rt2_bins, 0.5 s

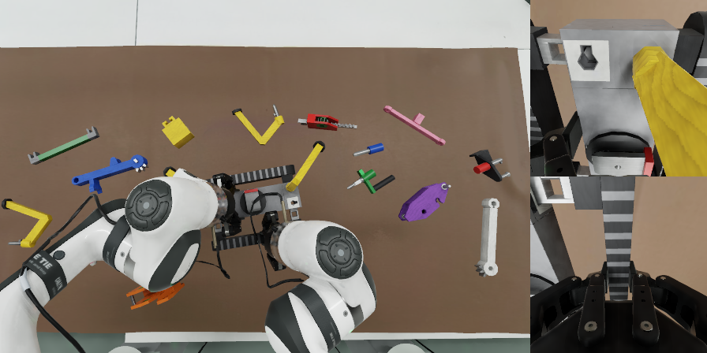R 385 -3 40, -4 28 -96, -99 -15 -1, 25. L 470 66 52, 0 -26 -97, 98 17 -4, 69. Camera 462 0 748, 11 0 -99, 0 -100 0

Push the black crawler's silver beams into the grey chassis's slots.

0 140 128 127 125 123 135 254 129 128 128 128 128 128 172
